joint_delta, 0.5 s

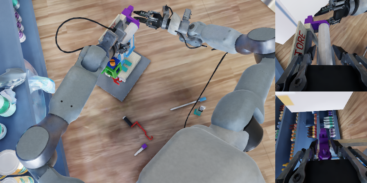R joints -33 23 -40 64 152 -22 -48, 585 -433 359, 90 44 -1, -1 -1 -100, 44. L joints -16 -89 71 -66 -66 30 12, 539 -306 365, 22 -66 -72, -98 -17 -14, 56. Camera 116 44 1433, 19 -20 -96, -72 -69 0

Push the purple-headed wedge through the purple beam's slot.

R482483504513501500485501 L500500500500500500500499
